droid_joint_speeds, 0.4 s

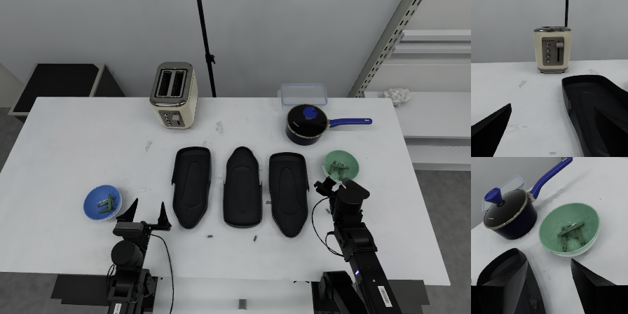R joints 4 50 35 -14 13 35, 314 -321 126, 83 -16 -53, -41 -82 -40, 53. L joints -1 2 -1 -2 1 0, 244 290 115, 99 -5 -11, -5 -100 1, 88. Camera 22 -22 914, 44 3 -90, 1 -100 -3

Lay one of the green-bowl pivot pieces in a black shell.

[-0.01, 1.21, 1.38, -1.31, 0.18, 1.35, 0.68, 0.00, 0.00, 0.00, 0.00, 0.00, 0.00, 0.00]
